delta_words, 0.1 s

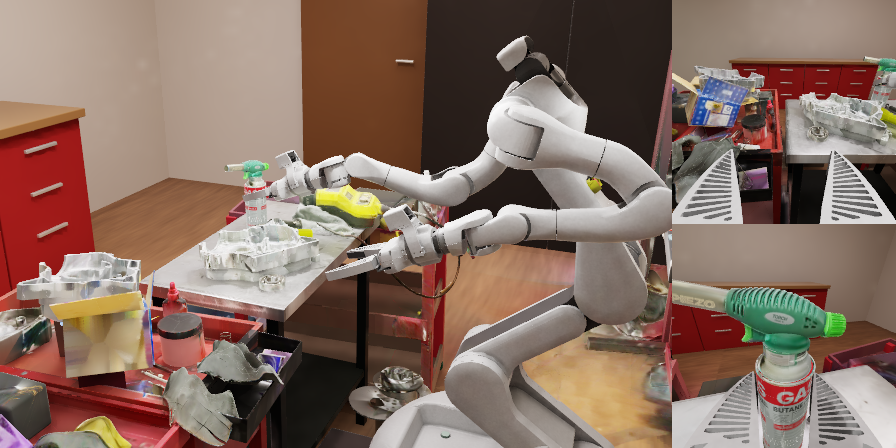R -249 676 2116, -74 38 56, 60 0 80, 71. L 12 650 1507, -86 37 35, 37 -1 93, 119. Camera 797, 0 34 94, 100 0 0

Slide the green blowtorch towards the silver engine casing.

R up 4 ccw 3 close 41
